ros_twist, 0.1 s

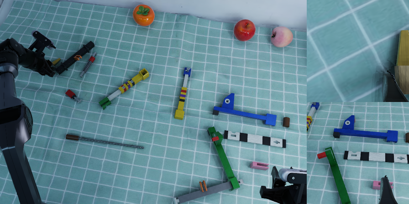R 210 -282 237, 78 7 -63, 8 -100 -1, 35. L 531 464 17, 36 -17 -92, -50 -87 -3, 29. Camera -5 3 1022, 41 6 -91, 15 -99 0

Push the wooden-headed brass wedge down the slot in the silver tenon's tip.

right_twist: {linear: {x: 0.000, y: 0.000, z: 0.000}, angular: {x: 0.00, y: 0.00, z: 0.00}}
right_gripper: {position: 0.036}
left_twist: {linear: {x: 0.001, y: -0.001, z: -0.003}, angular: {x: 0.00, y: -0.01, z: -0.03}}
left_gripper: {position: 0.000}
